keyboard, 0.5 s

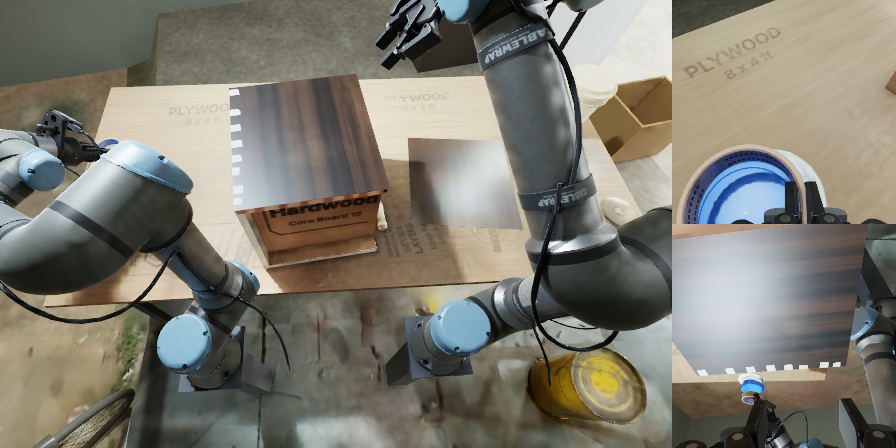R 86 396 556, -61 79 -7, 11 0 -99, 49. L -615 778 648, 34 75 57, 86 -1 -51, 8. Camera 1014, 0 88 48, 100 0 0

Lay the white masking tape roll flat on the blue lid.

L> d2 f10 w4 x8
